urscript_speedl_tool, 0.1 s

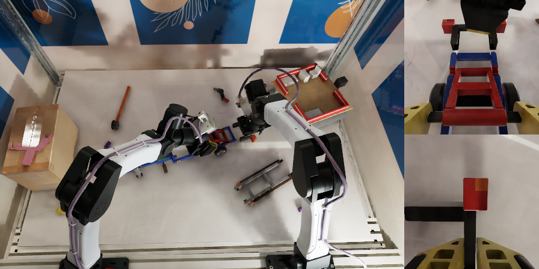R 168 866 493, -10 97 23, 93 0 36, 8. L 30 826 442, 76 57 31, 37 1 -93, 67. Camera 905, 0 88 48, 100 0 0

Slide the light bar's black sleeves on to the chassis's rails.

speedl(in_tool([0.010, -0.064, -0.016, -0.04, 0.00, 0.00]), a=5) # right
rq_move(255) # right
speedl(in_tool([0.008, -0.001, -0.001, 0.00, 0.00, 0.00]), a=5) # left
rq_move(182) # left
